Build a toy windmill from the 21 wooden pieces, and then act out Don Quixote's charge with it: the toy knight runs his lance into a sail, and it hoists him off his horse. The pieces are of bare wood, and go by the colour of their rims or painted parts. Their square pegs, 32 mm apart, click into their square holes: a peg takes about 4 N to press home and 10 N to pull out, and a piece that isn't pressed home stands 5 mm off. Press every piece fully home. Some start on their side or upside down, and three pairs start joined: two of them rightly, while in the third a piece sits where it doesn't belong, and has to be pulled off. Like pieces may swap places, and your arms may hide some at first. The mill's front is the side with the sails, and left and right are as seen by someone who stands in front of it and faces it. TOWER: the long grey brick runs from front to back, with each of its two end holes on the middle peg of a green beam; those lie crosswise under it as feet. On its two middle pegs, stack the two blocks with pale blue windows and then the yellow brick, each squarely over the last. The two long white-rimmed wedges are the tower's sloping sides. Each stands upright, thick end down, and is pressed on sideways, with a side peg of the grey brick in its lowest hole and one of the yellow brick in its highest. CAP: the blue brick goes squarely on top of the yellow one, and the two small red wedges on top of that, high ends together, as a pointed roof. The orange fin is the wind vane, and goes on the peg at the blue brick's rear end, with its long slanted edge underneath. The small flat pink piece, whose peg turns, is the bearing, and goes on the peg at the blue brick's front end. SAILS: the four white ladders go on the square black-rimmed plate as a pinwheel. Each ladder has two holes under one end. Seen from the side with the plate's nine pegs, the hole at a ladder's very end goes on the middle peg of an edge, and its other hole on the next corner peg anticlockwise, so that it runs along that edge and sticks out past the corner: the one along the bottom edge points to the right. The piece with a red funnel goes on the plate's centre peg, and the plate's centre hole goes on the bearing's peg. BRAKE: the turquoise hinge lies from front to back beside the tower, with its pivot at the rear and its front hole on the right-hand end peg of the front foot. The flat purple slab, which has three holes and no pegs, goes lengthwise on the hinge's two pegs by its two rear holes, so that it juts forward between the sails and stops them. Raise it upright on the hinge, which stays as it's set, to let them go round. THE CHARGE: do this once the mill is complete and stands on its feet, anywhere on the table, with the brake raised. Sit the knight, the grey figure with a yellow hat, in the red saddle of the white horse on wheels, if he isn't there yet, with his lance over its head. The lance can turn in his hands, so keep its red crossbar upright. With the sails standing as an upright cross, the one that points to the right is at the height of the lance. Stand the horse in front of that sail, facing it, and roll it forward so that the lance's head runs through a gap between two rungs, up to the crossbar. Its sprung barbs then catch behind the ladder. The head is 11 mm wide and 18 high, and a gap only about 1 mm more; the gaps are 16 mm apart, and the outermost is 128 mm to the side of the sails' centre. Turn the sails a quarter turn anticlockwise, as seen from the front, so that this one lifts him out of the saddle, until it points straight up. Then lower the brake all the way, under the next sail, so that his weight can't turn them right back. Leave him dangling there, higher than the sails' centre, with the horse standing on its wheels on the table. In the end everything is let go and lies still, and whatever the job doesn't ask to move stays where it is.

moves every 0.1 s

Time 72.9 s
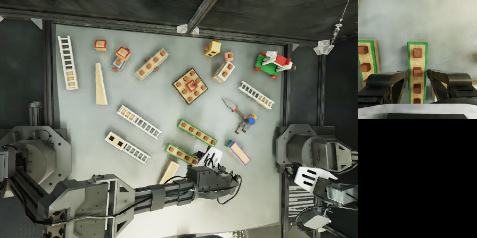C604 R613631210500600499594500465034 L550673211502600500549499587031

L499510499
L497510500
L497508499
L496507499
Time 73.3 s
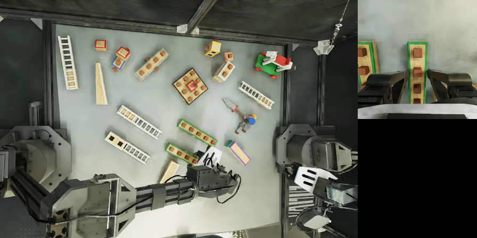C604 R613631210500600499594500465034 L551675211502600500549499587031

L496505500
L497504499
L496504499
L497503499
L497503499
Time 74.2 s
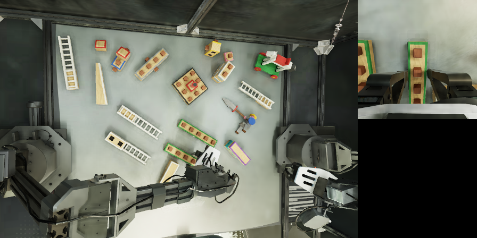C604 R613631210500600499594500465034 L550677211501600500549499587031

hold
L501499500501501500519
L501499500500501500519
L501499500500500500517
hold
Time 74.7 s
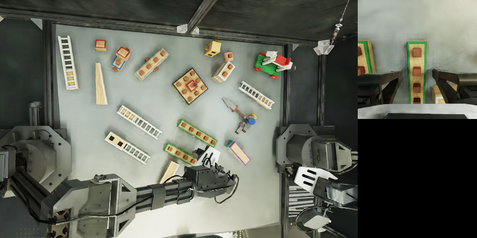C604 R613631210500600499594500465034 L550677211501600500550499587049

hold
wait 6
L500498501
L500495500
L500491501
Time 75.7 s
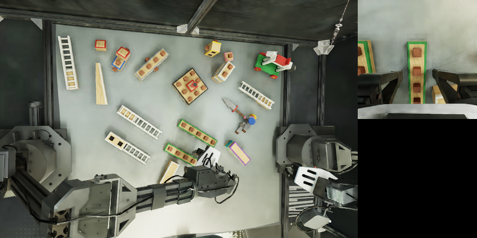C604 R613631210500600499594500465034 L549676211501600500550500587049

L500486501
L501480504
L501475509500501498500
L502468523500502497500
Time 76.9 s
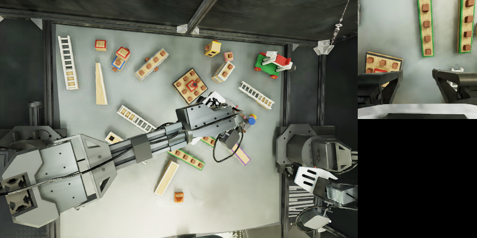C604 R613631210500600499594500465034 L541656255500600499560500580049

L470478568501505498500
L463482567501505499500
L459486564500505500500
L454491561500505500500
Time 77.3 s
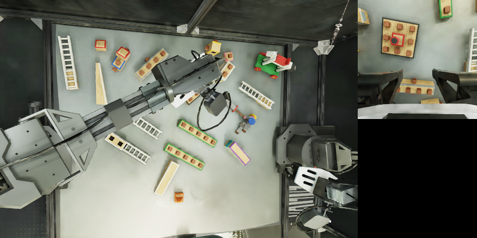C604 R613631210500600499594500465034 L529651279501600500566499575049

L450494559500505500500
L452496551500504500500
L456498543500504500500
L466499529500503500500
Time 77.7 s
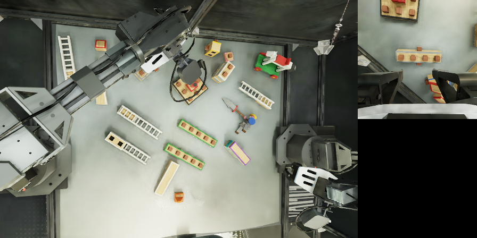C604 R613631210500600499594500465034 L515651296501600500569499572049

L476499518
L487498507
L494498502
L497498499
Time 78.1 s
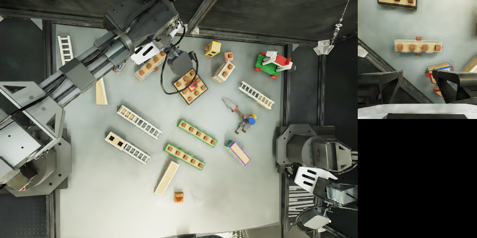C604 R613631210500600499594500465034 L510651300501600500570499571049

L497498499
L497498498
L497498498
L498498499
L499498499
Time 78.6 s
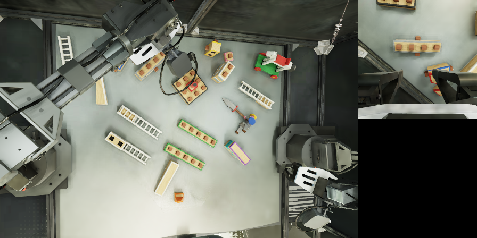C604 R613631210500600499594500465034 L509651300501600500571499571049

L499499500
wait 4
L503502497
L506504494
L511510489
L516515485
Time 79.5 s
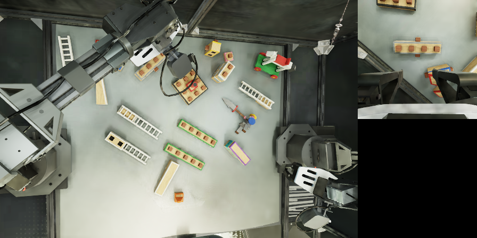C604 R613631210500600499594500465034 L511652299502600501570498571049

L517521483
L515526484
L510526489
L505524493
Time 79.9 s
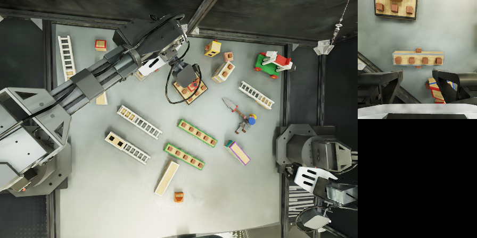C604 R613631210500600499594500465034 L515657295503600501571497571049

L502519495
L501515496
L502511496
L502509496
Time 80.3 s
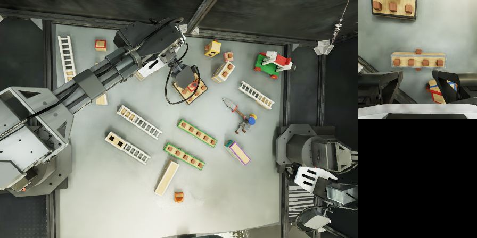C604 R613631210500600499594500465034 L515660295503600501571497571049

L502509496
L502508496
L502508496
L502506497
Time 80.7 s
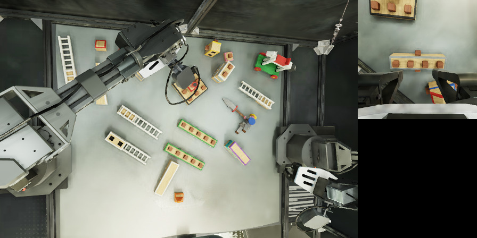C604 R613631210500600499594500465034 L515661294502600500571499571049

L501504499
hold
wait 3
L500501500
L500502500
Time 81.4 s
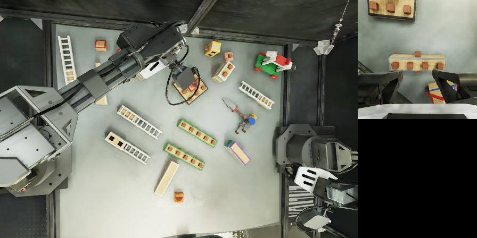C604 R613631210500600499594500465034 L515662294502600500571499571049

L500507500
L499511499
L499513500
L499514499
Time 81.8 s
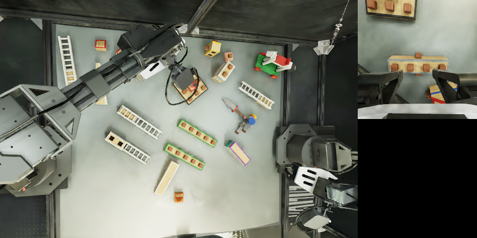C604 R613631210500600499594500465034 L516665294502600500571499571049

L499513499
L499511499
L498509499
L499506499
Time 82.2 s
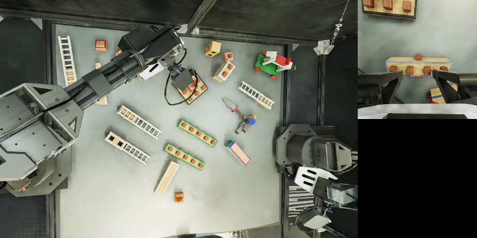C604 R613631210500600499594500465034 L516668294502600500571498571050

L498506499
L499505499
L499505499
L498506499
L498506499
L498506499
L498506499
L499505499
L498506499
L499505499
L498506499
L499505499500500500460
L499505499500500500460
L498506499500501500460
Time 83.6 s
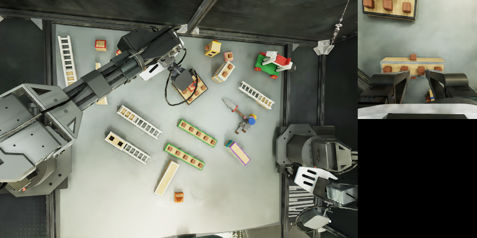C604 R613631210500600499594500465034 L516668294502600500570498572016

L497504500500502501475
L497504501500501501494
L497504501
L497503501
L497504501
L497504501
L497504501
L497504501
L497504501
L497503501
L497504501
L497504501
L497504501
L497500501
L497497501
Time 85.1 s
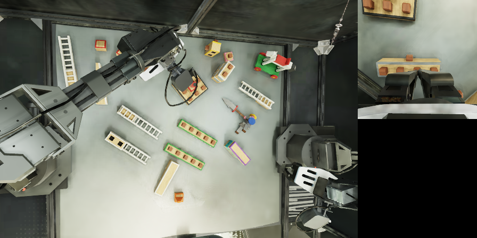C604 R613631210500600499594500465034 L516667293502600500570498571000

L499487500
L501479499
L512468494501501500540
L521460489502501499540
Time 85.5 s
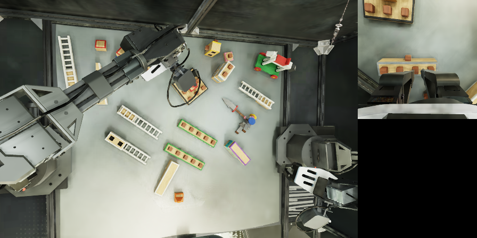C604 R613631210500600499594500465034 L517663292500600498570501571020

L534458477502501498540
L540460469502501498524
L545470461502501498511
L546481455
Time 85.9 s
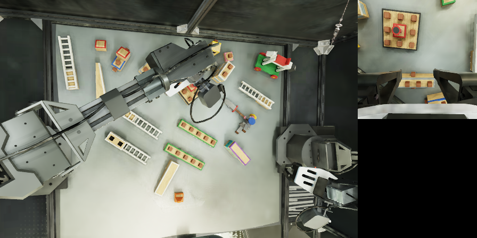C604 R613631210500600499594500465034 L531652280501600500570499571053

L539494457
L533499460
L523502473
L515502483
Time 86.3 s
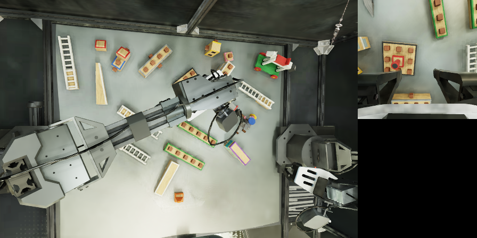C604 R613631210500600499594500465034 L542653266501600499571500570053

L508501494
L504498499
L502497502
L502496503
L502496503
L501496503
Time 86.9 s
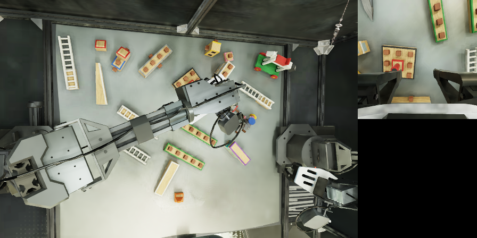C604 R613631210500600499594500465034 L543653265501600500571500570053

L501497502
L501497502
L501497502
L500498501
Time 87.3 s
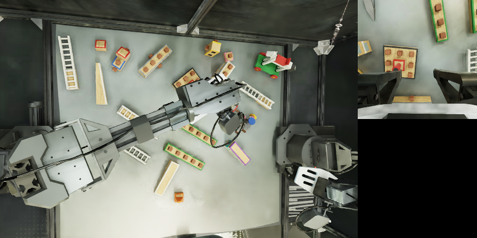C604 R613631210500600499594500465034 L543653265501600500571499570053

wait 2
L496496507
L493493512
L486486525
L479481537
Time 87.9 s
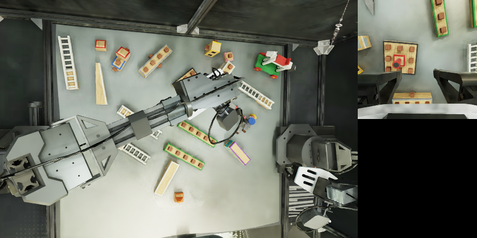C604 R613631210500600499594500465034 L541652268500600500571500570053

L469478551
L462480557500499499500
L456488557
L452496556
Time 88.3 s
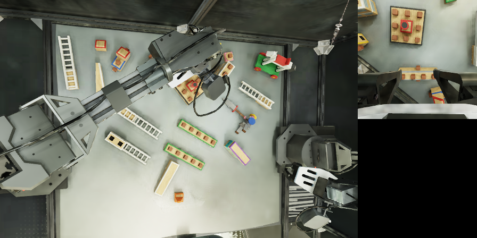C604 R613631210500600499594500465034 L527647289501600500571499571053

L454505545500499500500
L458510537
L469510524
L478509515
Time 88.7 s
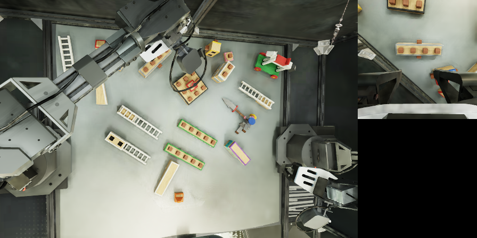C604 R613631210500600499594500465034 L514650302501600500569499572053

L488504506
L495501501
L497499499
L498499498
L498499498
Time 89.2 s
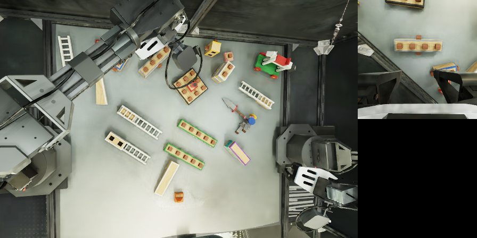C604 R613631210500600499594500465034 L512651304501600500569499572053

L498500498
L499499499
hold
hold
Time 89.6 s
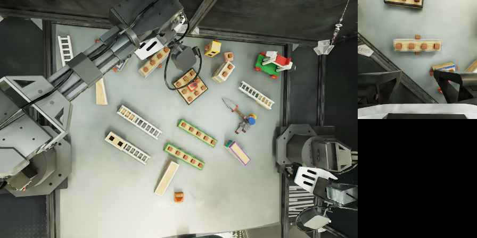C604 R613631210500600499594500465034 L512651303501600500570499572053

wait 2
L503502497
L506504493
L511510490
L516515485
L516521483
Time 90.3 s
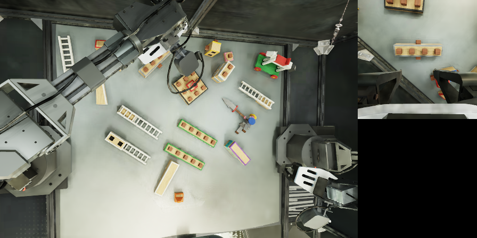C604 R613631210500600499594500465034 L515653300502600501570498571053

L514526484
L508527490
L505524494
L502520497
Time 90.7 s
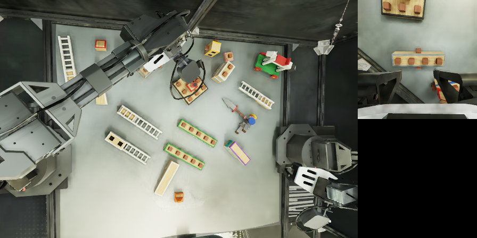C604 R613631210500600499594500465034 L518658298503600501570497571053

L501516497
L501512496
L501510497
L501509497
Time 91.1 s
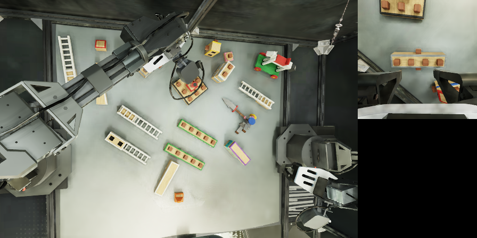C604 R613631210500600499594500465034 L518660298503600501570497571053

L501509497
L501508497
L501506497
L502504498
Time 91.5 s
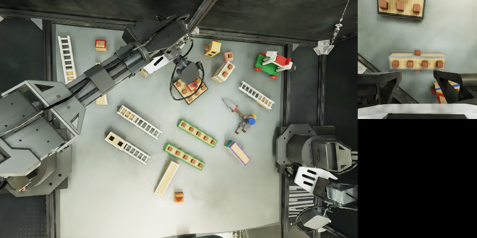C604 R613631210500600499594500465034 L518661297502600500570499571053

L501501499
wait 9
L501502500
L501503500
L500507500
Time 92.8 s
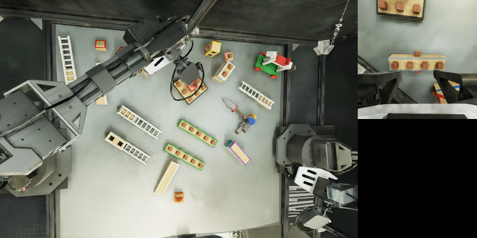C604 R613631210500600499594500465034 L518662297501600500570499571053

L500511500
L499514500
L499515499
L498514499
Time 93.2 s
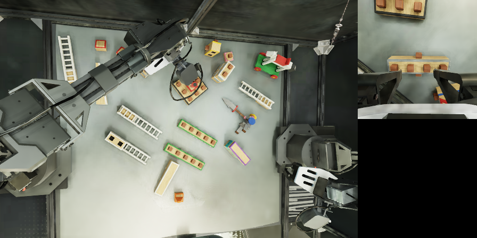C604 R613631210500600499594500465034 L519666297502600501570498571053

L498513499
L498510499
L498508499
L498505499
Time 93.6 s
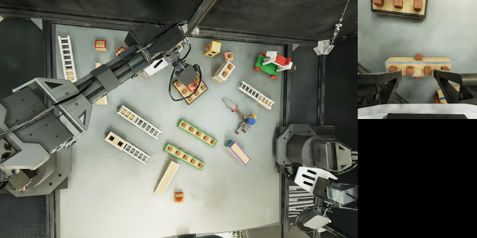C604 R613631210500600499594500465034 L519669297502600501570498571053

L498503499
L498502499
L498502499
L498502499
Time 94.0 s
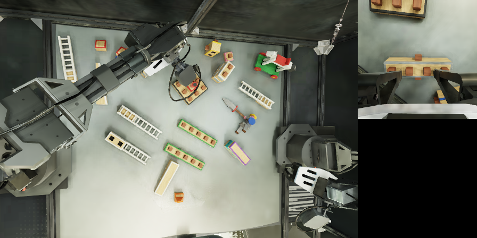C604 R613631210500600499594500465034 L518669297501600500570499571053

hold
hold
hold
hold
L500499500500499500460
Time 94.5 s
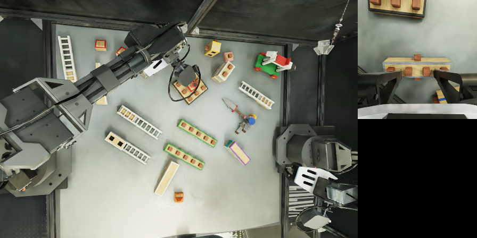C604 R613631210500600499594500465034 L518669297501600500570499571049

L500500500500499500460
L500500500500499500460
L500500500500500500460
L500500500500500500460
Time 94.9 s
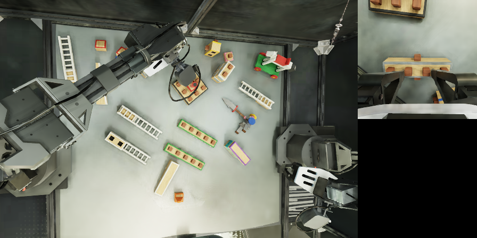C604 R613631210500600499594500465034 L518669297501600500569499572045

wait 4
L500498500
L500497500
L500493500
L500490500
L505480496
L512470493500499499490
L524459481501497498490
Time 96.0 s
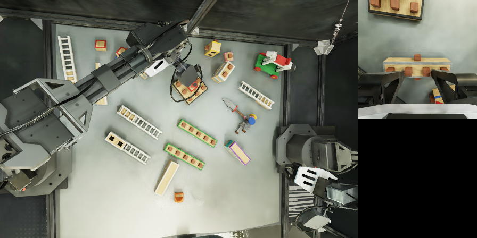C604 R613631210500600499594500465034 L518666295499600498568502573045

L533452471502497497490
L540453456502497497490
L543457447502496497490
L542466440502496497490
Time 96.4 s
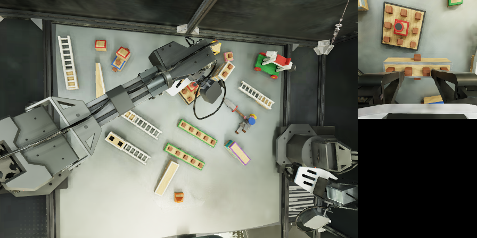C604 R613631210500600499594500465034 L529655283499600498564502577045

L541473436502496496490
L537480433502495496490
L535484431502495496490
L530490429501495497490
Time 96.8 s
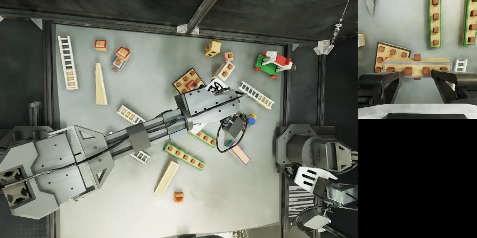C604 R613631210500600499594500465034 L542651256501600499557500582045

L526495427501496497490
L521503430501496498490
L517508434501496498490
L512512448501497499490
